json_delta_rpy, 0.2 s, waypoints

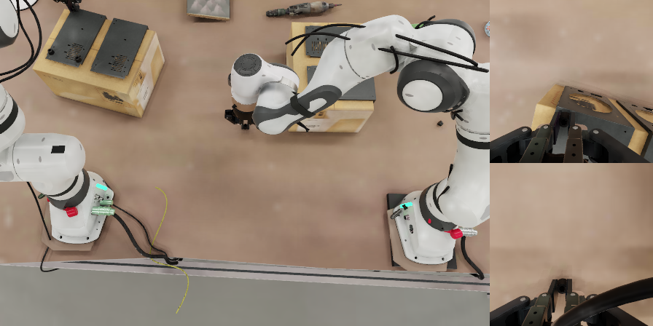R 265 36 22, 0 -1 -100, 2 -100 1, 15. L 569 601 191, -1 -1 -100, 3 -100 1, 16. Camera -278 22 1205, 33 1 -94, 5 -100 1

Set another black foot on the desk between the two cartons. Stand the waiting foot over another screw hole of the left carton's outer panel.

{"right": {"position": {"x": 0.7, "y": 1.1, "z": -1.6}, "rotation": {"roll": 0.3, "pitch": 0.1, "yaw": -0.2}, "grip": 0.01}, "left": {"position": {"x": 2.8, "y": 4.6, "z": -2.3}, "rotation": {"roll": 0.5, "pitch": 0.0, "yaw": -0.7}, "grip": 0.00}}
